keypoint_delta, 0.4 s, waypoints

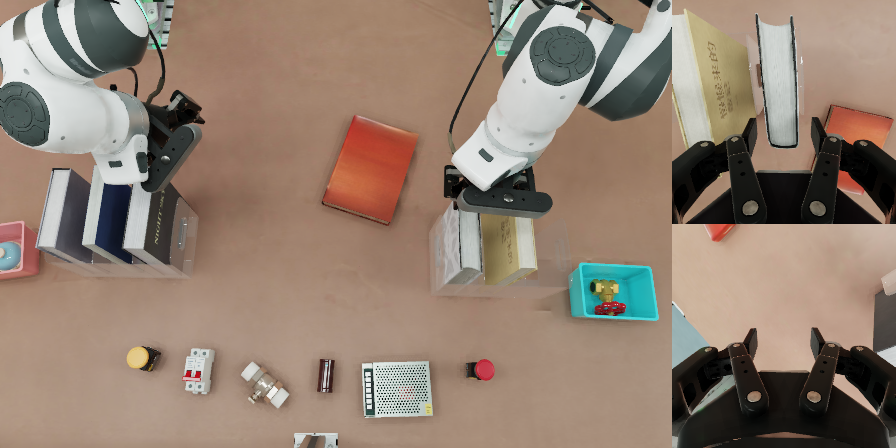R -266 792 432, 26 88 40, -64 47 -61, 59. L 236 792 294, -2 99 -13, -99 -1 11, 56. Camera 1045, 0 95 31, 100 0 0

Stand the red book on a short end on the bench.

R603573571545483479520497512 L509541606463482550443510516
